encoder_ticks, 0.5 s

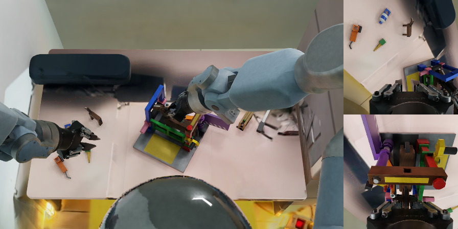R joints 41 71 -119 86 -74 5 4, 544 -42 103, 29 41 -86, -82 57 0, 16. L joints -66 -72 149 -108 150 14 13, 447 155 174, 25 -44 -86, 64 -59 48, 21. Camera 5 8 1215, 43 -5 -90, -11 -99 0
2520,2853,693,3021,1209,2109,2091,16,1300,1233,3747,819,3757,2209,2198,21

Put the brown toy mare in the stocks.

2511,2872,706,3007,1220,2114,2084,0,1300,1233,3747,819,3757,2209,2198,22
